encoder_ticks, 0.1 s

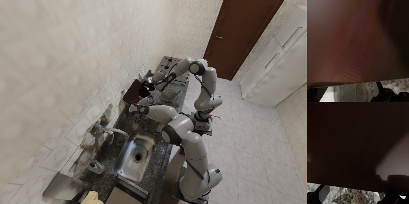R joints -52 28 36 -125 -10 182 -107, 679 -465 147, 60 5 -80, 80 3 60, 83. L joints -45 38 13 -97 39 165 19, 675 -127 139, 60 -8 -80, -80 0 -60, 80. Camera 232 484 1150, 21 -60 -77, -94 -34 1
1454,2368,2461,621,1933,4120,826,83,1540,2484,2198,943,2490,3921,2265,80

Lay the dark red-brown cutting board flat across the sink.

1508,2345,2450,606,1945,4085,865,83,1579,2471,2129,947,2444,3920,2324,80
